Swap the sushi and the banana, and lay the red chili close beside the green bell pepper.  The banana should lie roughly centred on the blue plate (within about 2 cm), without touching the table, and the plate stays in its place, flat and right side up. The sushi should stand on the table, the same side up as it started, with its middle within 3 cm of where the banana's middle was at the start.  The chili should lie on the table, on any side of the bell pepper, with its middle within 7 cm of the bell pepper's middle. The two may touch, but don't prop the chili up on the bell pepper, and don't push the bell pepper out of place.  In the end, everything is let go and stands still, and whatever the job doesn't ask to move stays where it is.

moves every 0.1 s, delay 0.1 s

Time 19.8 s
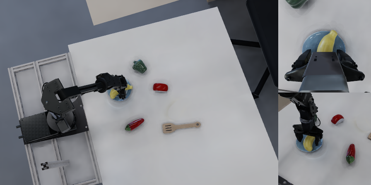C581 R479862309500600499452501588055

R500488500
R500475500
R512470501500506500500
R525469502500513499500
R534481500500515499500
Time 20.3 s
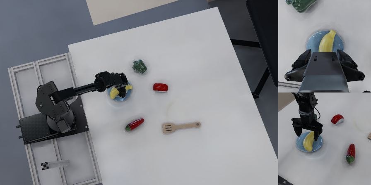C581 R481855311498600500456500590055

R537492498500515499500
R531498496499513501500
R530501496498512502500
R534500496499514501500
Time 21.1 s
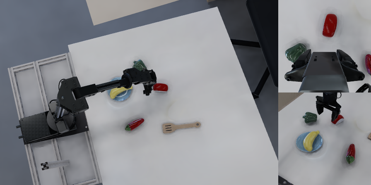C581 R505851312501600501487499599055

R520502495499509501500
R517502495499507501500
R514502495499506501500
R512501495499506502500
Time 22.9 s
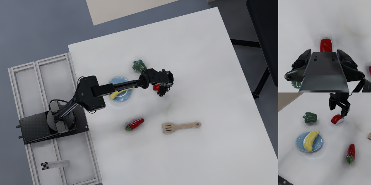C581 R520854312500600501509499600055

hold
hold
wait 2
R499507499
R498513499500501500500
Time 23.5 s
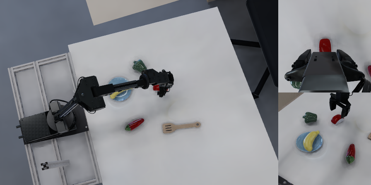C581 R520854311500600500510500600055

R499518499
R499520500501502499500
R500516500
R500513500
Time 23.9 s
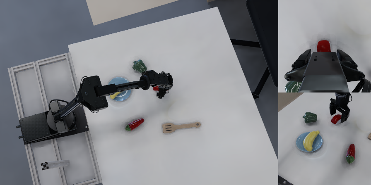C581 R519860310499600499511501599055

R500508500
R500504500
R501502501500500499460
R501502501500500499460
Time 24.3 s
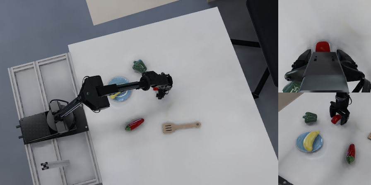C581 R519863310499600499511501599049

R501502501501500499460
R501501502501500499473
R500493501500500499473
R500485501500500499473
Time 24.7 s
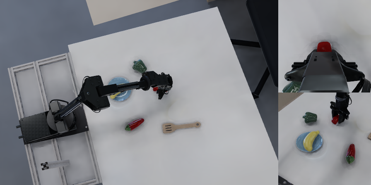C581 R519863310499600499511501599029

R505477501
R510471501
R508479501
R503490500
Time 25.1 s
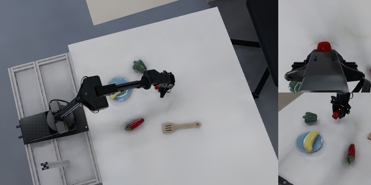C581 R521857311499600500511500599029

R500496498
R499497498
R499497499
R499497499
R500497499
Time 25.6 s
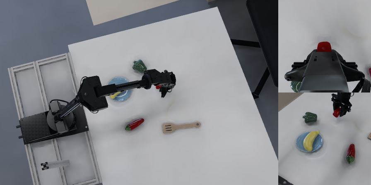C581 R521856311499600500511500599029

R500498499
hold
hold
hold
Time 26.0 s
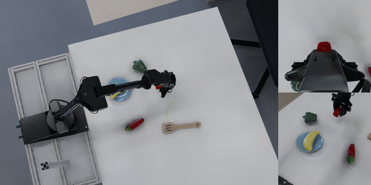C581 R521855311499600500512500599029

hold
R511501500
R523502501
R532505501
R530511499
R520509500
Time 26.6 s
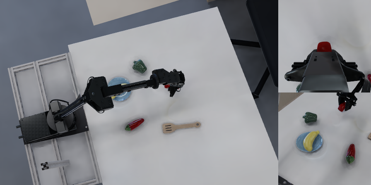C581 R530853311501600500513499599029

R515511499
R516510500
R514510501
R509513499
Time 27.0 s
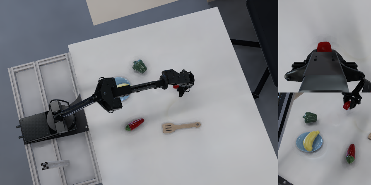C581 R539856311501600500513499599029

R505513500
R503512500
R503510500
R501510500
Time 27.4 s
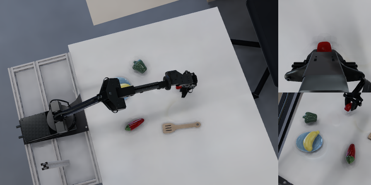C581 R541859311501600500513500599029

R500510500
R500510500
R499511500
R499509500500499501529
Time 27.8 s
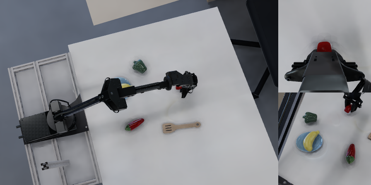C581 R541861311499600500513500599029

R500506500500499500529
R501505500500499500523
R501505500500499500506
R500505500
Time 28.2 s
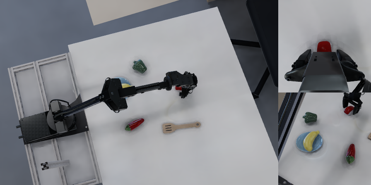C581 R541862311498600500513501599055

R501504500
R501503500
R501502500
hold
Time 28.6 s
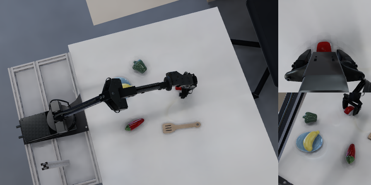C581 R541863311498600499512501599055

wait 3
R500486501
R500473500
R486469491501494500500
R473471480500487500500
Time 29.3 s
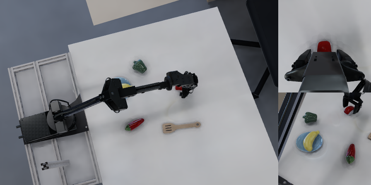C581 R540860311498600499510501600055

R470479475500488499500
R471489476501491499500
R470494476500491500500
R481496486500495500500
